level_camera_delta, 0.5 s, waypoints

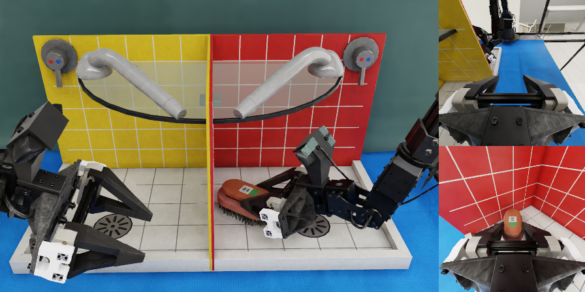R 57 449 567, -80 28 54, 56 -1 83, 44. L -94 342 364, 94 35 1, 1 1 -100, 62. Camera 508, 0 52 85, 100 0 0

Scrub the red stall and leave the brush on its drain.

R506503440499483499456 L500500500500500500501
